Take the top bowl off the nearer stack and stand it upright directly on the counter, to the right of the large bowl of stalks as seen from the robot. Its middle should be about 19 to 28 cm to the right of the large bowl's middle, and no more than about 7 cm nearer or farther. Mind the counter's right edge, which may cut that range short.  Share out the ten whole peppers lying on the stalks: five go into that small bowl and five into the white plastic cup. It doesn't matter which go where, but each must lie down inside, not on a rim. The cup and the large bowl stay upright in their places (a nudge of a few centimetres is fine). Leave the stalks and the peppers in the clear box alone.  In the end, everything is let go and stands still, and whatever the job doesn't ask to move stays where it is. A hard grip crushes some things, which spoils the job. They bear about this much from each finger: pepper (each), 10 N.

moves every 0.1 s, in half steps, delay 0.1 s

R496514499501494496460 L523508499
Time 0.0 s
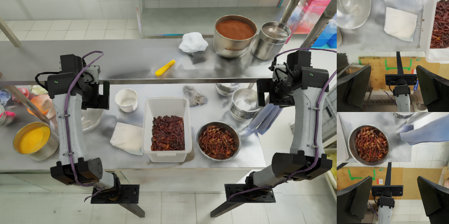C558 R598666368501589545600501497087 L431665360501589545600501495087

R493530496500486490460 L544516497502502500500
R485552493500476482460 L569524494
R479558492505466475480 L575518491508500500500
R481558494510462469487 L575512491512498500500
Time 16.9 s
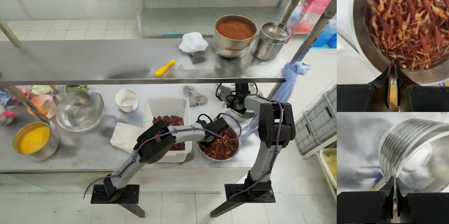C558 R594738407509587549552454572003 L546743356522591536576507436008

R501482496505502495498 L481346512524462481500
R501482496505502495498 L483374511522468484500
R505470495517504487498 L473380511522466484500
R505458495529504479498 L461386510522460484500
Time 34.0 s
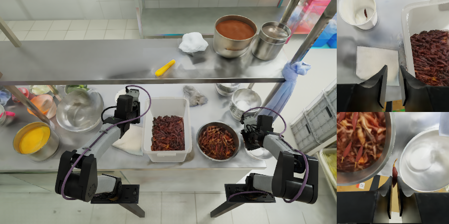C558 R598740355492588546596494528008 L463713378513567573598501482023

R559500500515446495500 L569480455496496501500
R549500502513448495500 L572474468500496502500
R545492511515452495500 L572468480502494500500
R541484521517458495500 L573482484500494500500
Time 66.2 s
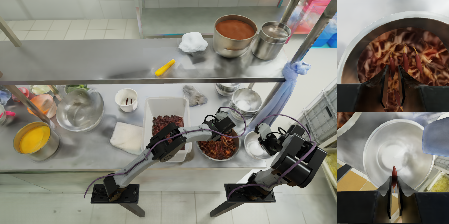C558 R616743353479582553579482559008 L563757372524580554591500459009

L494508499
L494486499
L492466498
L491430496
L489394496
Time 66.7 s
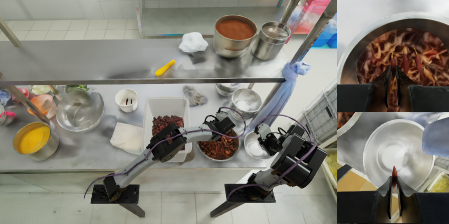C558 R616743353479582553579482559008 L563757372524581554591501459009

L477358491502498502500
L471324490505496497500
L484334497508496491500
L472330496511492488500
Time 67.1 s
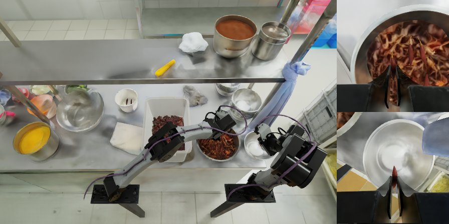C558 R616743353479582553579482558008 L559746370520583553591504460009

L451346488510490492500
L424354480509486496500
L417346479511484494500
L439372487512488492500
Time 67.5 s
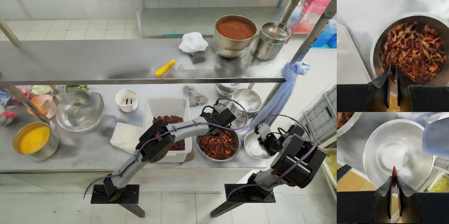C558 R616743353479582553579482558008 L551731368518582555593504464009

L439374489514488491500
L431378488512486492500
L439402487509488496500
L460414496509492494500
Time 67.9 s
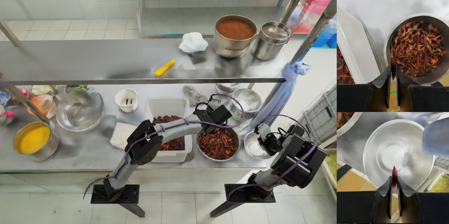C558 R616743353479582553579482558008 L544719366516579559595504469009

L476438499508496493500
L478454499507496495500
L480456498505498495500
L484452499507498495500
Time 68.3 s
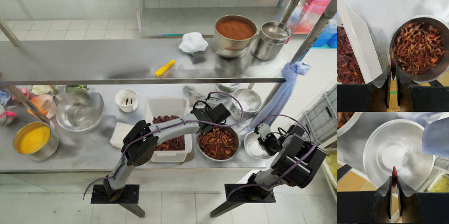C558 R616743353479582553579482558008 L543717365515579559595504470009

L489448502508498493500
L493456503506498493500
L496474501
L498496500
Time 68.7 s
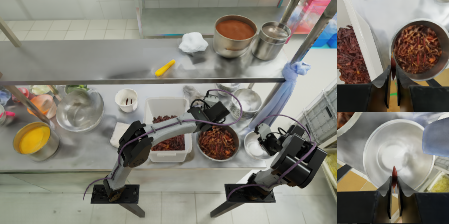C558 R616743353479582553579482558008 L542710365518576562596501470009

L500508498
L500510498
L500508500
L500508500
L500508500
L500508498
L502506500
L502506500
L502504500
L502504500
L502504500
L502504500
L502504500
L502504500
L502504500
R497512504501506494500 L475504503502500500500
R494524507502512488500 L446504503502498500500
R491546512506520483500 L421498506504496499500
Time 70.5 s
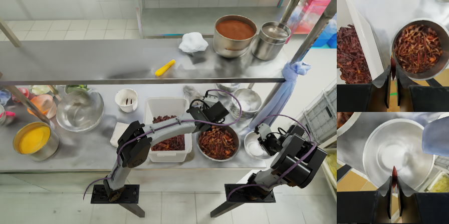C558 R615744353481583553580482557008 L538715364514579560596505471009

R492558519509524475500 L419464518511496488500
R506564530511526476500 L427440526516498481500
R519564539513524476500 L434440525518500481500
R528552545517520479500 L436454521518500483500
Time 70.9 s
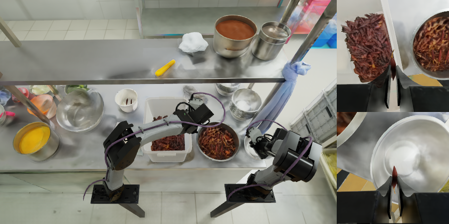C558 R611757353490585551583479552008 L521715365510578562597506476009

R526538544518514481500 L435466517515502487500
R522514539519510486500 L431468516513502486500
R518498530517506487500 L432464521513502486500
R512490521514504491507 L432462521515502487500
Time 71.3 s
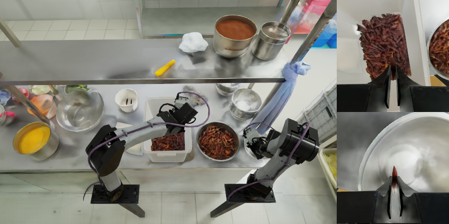C558 R613763357497584555584472547008 L506715367508576564598507480009

R506492511509502494507 L435464519515504487500
R499474496505502495505 L434468515515504487500
R495456485505502497500 L431468516515506487500
R494428478 L443468517515506489500
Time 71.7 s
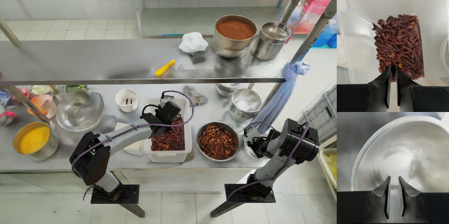C558 R614760358499582558584469545014 L492714368507574566598506483009

R492416470 L454468517515508489500
R482424458493502503500 L462470515515508489500
R456442456487512512500 L452474515514508491500
R436454464484524517500 L441472518514506491500
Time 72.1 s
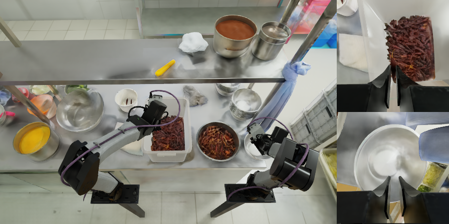C558 R614745356503578562583464542014 L481714369507573568599505485009

R448472475487522516500 L464470517514508491500
R446478485489532516500 L463474521516508491500
R443482490489542516500 L459480522516510491500
R428476503492548517509 L441488529516508491500
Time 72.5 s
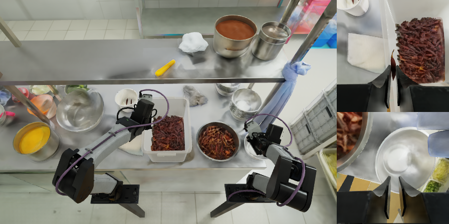C558 R603742354501583556589474537014 L471714370506573569599504487009

R429472510496558518509 L435490538518506492500
R435478509496566518506 L446494546520510492500
R435484507496568518500 L453498551520512492500
R437496507494570517500 L459504561520514492500
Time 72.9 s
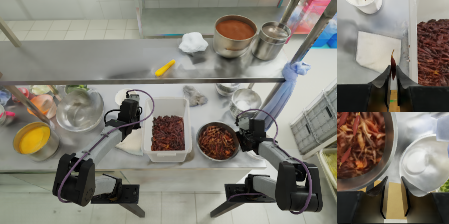C558 R589739357504585553597484519023 L456718374503572570600503493009

R440504506494570517500 L464514566518514493500
R448508505497566516500 L471524570517514495500
R454506507500560512500 L477526573517514495500
R461504508500552510500 L481524582519514496500
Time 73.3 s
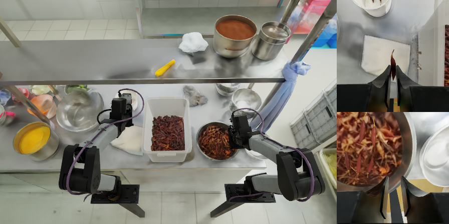C558 R579741358509588547600493493023 L448726381503572569600502493009

R467502512500546508500 L480522586519512496500
R476500509503538507500 L482514594521512498500
R480500506501532504500 L483498609523510497500
R485500505502526502500 L485484621525508497500
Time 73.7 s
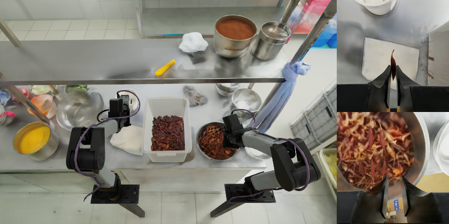C558 R574742359512589544597498476023 L443738388504575566600501493009

R487500505502522500500 L482482625525506499500
R489498506502518500500 L483482621520506500500
R489498506500516500500 L482484617515504499500
R491498506500514498500 L484482617513502499500
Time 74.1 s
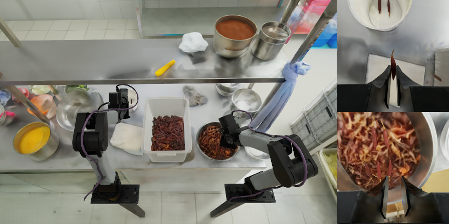C558 R571743359513589543595501468023 L439741404503573568600501495009

R491498504500514498500 L483484611507502497500
R495498503500512498500 L486490595502500498500
R499496504501510496500 L491494563
R502496502501506496500 L492496549498500498500
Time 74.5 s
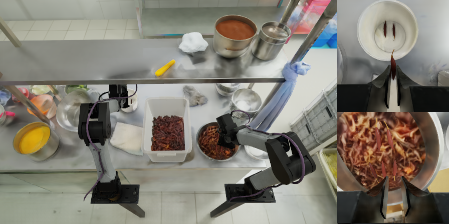C558 R570744360514590542593503463023 L437741420501572569600501496009

R504494503501504494500 L491496543496500499500
R506496501501504494500 L490492549
R506496501501502494500 L489492543498500498500
R506496501501502494500 L491494535
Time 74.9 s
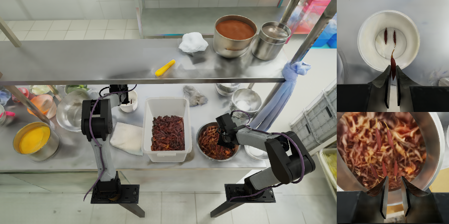C558 R570743360514590542593503462023 L436741425501574567600501497009

R504496501 L492494531500498498500
R504496503 L494494527
L494492527
L493490531502498498500
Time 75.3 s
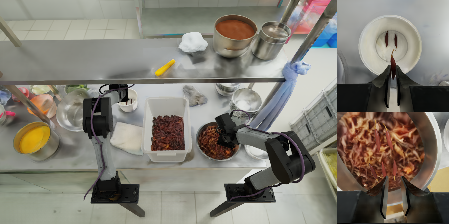C558 R570743360517589542592501462023 L435742428501575566600501497009

L493490531
L495490525
L494490517
L495490513
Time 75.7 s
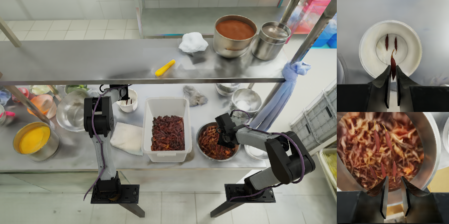C558 R570743360517589542592501462023 L435742430501576565600501498009

L495488515
L494488517
L494488517
L495488515
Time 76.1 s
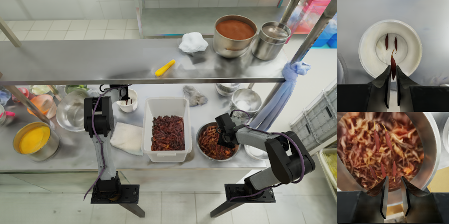C558 R570743360517589542592501462023 L435742431501575566600500498009

L496492509
L497496505
L499498504
L501498504
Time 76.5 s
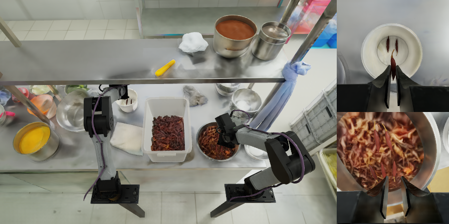C558 R570743360517589542592501462023 L434741432501575566600500498009

L501498504
L501498504
L501498504
L502498502
hold
L502498502
L502498502
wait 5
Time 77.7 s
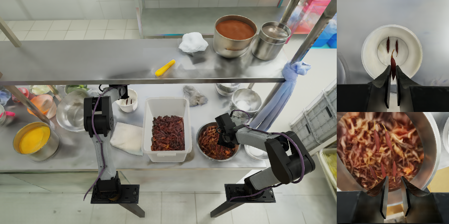C558 R570743360517589542592501462023 L434741432501574567600500498009

hold
R497520505502500502500 L499510504492500500500
R496540511504500503500 L500520510485500501500
R496550507 L498536518474500499500
R496548499 L500554510464500499500
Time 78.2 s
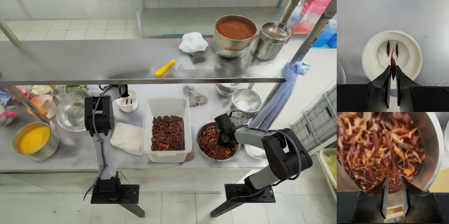C558 R570747360518590540592499462023 L434741437501575567600500498009

R496538499505498503500 L502572500459500500500
R495530503505500503500 L503586486457500499500
R495528497 L503592478464500499500
R495530485502500502500 L503592478471500500500
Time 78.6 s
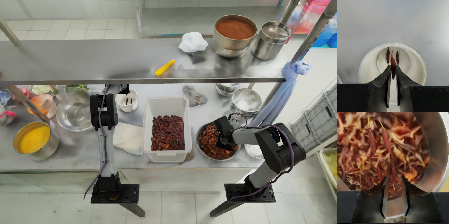C558 R570752360518590541592499462023 L434750443501582558600500498009

R497524483 L504578478477500501500
R496516489 L503562486485500501500
R497508495 L502536488489500502500
R497506495 L500518488491500502500
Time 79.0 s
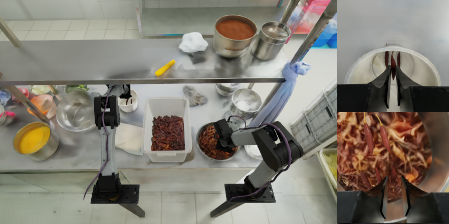C558 R570754359517590540592499462023 L434761442502586552600499498009

R497508493 L502506490494500501506
R499506496 L502502490494500501506
R498504498 L502506488494500501500
L502506488494500501500
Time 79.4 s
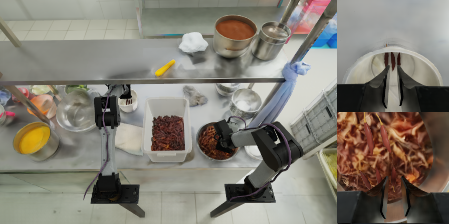C558 R570755358517590541592500461023 L434761443502585552600499498014

L500506488494500501500
L500506488494500501500
L500484490500500502500
L500462490506500501500
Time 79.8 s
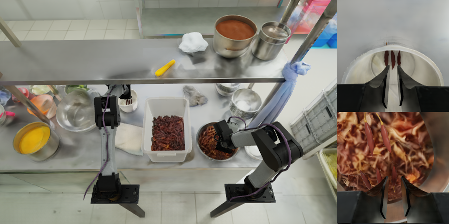C558 R570755358517589542592501461023 L434761442501586551600499499014

R500500498500500500485 L500432490514500501500
R500500498500500500485 L499396494524500501500
R501500496500500500491 L498354518538500502500
R503500496 L499360536540500502500
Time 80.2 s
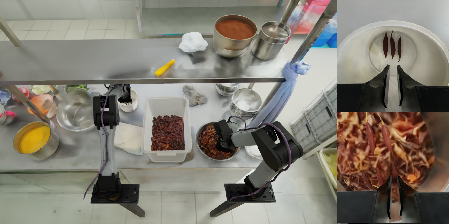C558 R569755358516589542592501461008 L434759434501587548600499499014

R503500496 L502372521540502502500
R503500496 L504394489536504501500
R503500496 L504422478527504499500
R501478494 L509422477529506500500
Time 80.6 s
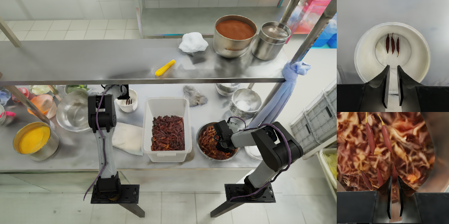C558 R569755358516589542592501461008 L434749431501582557600500499014

R501456494 L514424472533508501500
R501426494 L516434454529508500500
R498406500500498500500 L514434462531508500500
R495398503 L515432479533510501500
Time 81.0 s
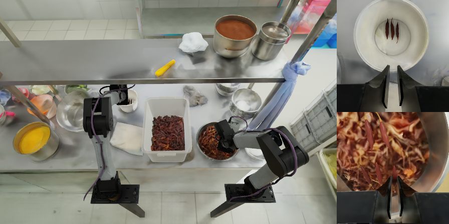C558 R570748357516589542592501461008 L435746421501580560600500499014

R510402502501488496500 L519436467531512500500
R528412494499480494500 L523438456531514500500
R544440493500468492500 L530434445529514498500
R551464498500462490500 L534428444531516498500
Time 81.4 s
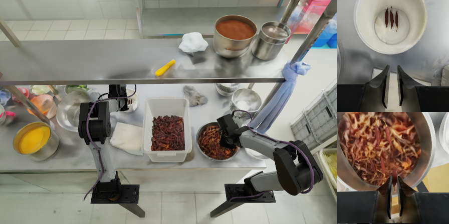C558 R572736357515588545594501466008 L436745410501577563600501498014

R549484502502456490500 L537426449531516498500
R545496499502452490500 L541424449529516498509
R543496509506450493500 L544424448527514499510
R538488522513450495500 L544426448525514499506
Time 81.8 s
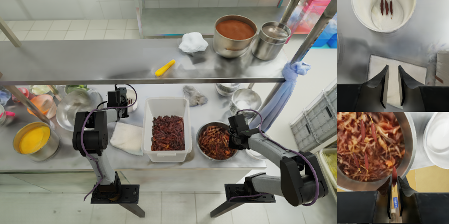C558 R581737354512590543598495482008 L440738398503574568600501494023

R537486528515448495500 L544424446523512499500
R537486530517448495500 L540424447521510498500
R538486532517446495500 L542424445515508499500
R541488531519446496500 L541430439509506498500
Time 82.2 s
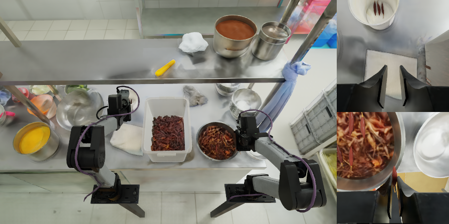C558 R588739353506589545600493499008 L446728390508567573599501488023

R543488531520446494500 L544440434
R546488532522444494500 L546450428
R551488531522444492500 L554460427
R557492530522442492500 L557468430496500501500
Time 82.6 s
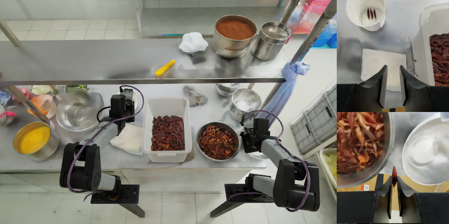C558 R596740353499588548598492517008 L455717383511565575599501485023

R555496528520442492500 L554472436
R552500525518442492500 L555474444496498501500
R551496529520444492500 L559468453
R552490533522446492500 L563460464502496498500
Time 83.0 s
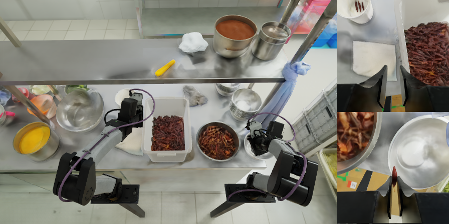C558 R604744350490588547593492536008 L466716373512570570598502481023

R549482541524452491500 L569458473505496497500
R546476544524458491500 L570462480505494497500
R539476541522462492500 L571472484504494499500
R533480536520468494500 L570484486500494500500
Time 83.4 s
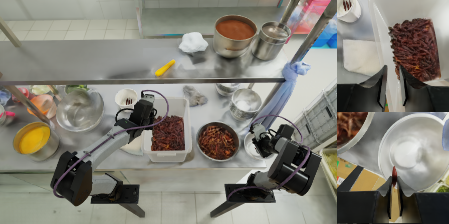C558 R610745351484586548586488549008 L480711369514570570598502478023

R528482530517472495500 L572490486
R525482526515476495500 L570488488500494498500
R525480526515478495500 L574488489500496498500
R526480524513480497500 L573488491
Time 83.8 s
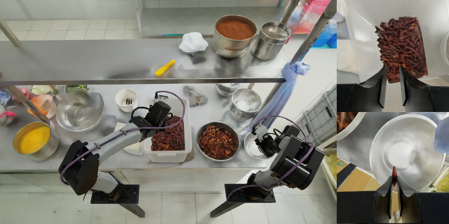C558 R614745351482585550581484556008 L493712367515572568597502477023

R522482523511482498500 L573488491500496498500
R518484520510484500500 L574490487500498498500
R512484519510486500500 L574488487500498500500
R510482519510488500500 L574490487500498500500
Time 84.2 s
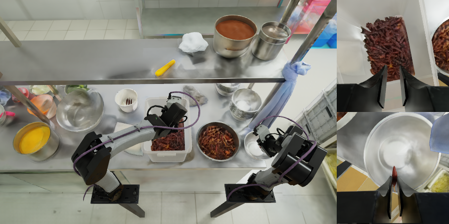C558 R616745352480585550578483560008 L508711365516573566597502475023

R510482519510490500500 L574490487500498500500
R510482520510492502500 L572494486498498500500
R508482518508494502500 L570494486498498500500
R508480520508494502500 L572498486498500502500
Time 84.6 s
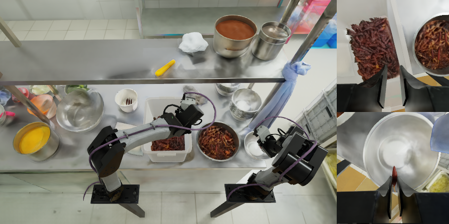C558 R616746352480584550577482562008 L522711363517575564596501473023

R506480520508494502500 L573502484497500504500
R506480520508494502500 L571504484497500504500
R505486515508496502500 L566520485495498503500
R501492506 L560532486493498505500
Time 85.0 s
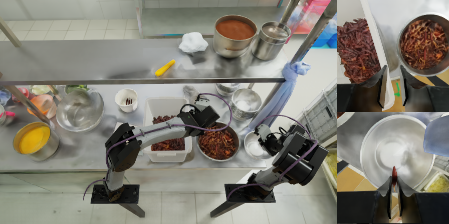C558 R617743354479583552576480562008 L536713361518576562596501471023

L556540487493496505500
L550552488491496504500
L546560487491496504500
L541562488489496504500
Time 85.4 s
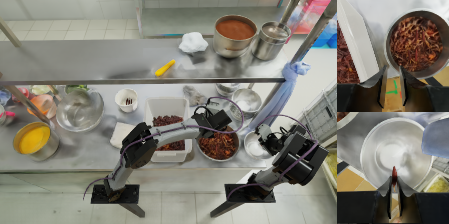C558 R617743354477582552575481563008 L546721360516579559596502472023

L539568488489498504500
L537570487487498501500
L536568485487498501500
L528548485490500500500
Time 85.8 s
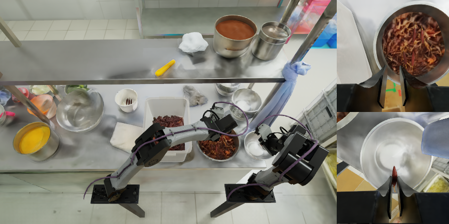C558 R617743354477582552575481563008 L552733361512582556596503474023

L524540484490500500500
L520532484490500498500
L523530486492500498500
L518532483492502500500
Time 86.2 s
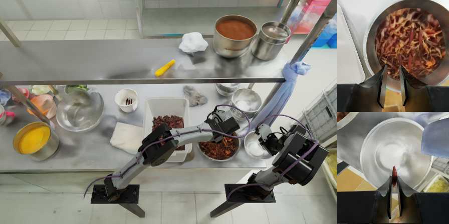C558 R617743354477582552575481563008 L556739361512584553597502475023

L516528483492502500500
L512524482492502500500
L511520484494502501500
L509518486494502501500
